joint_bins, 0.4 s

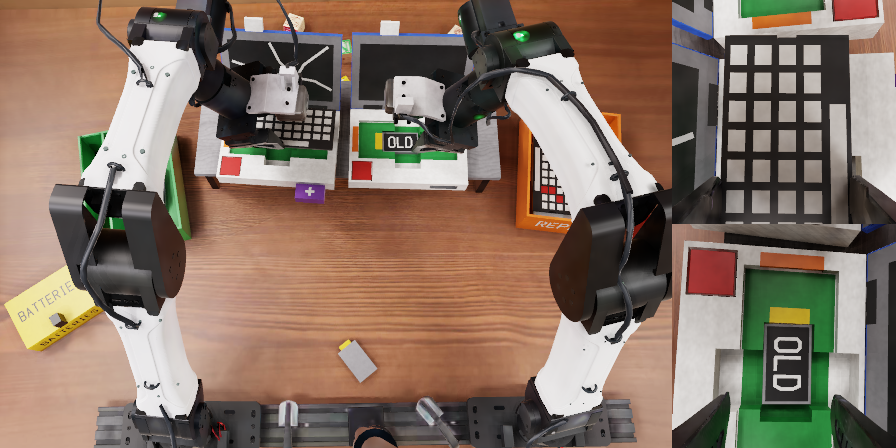R joints 12 116 102 -65 -25 -76, 407 -89 157, 7 47 -88, 100 -2 8, 50. L joints -7 123 113 -75 31 89, 422 118 161, 2 -53 -85, -99 11 -9, 64. Camera 24 27 902, 31 1 -95, -2 -100 -2

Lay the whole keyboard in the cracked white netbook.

128 129 129 129 126 128 135 128 127 127 128 128 128 62
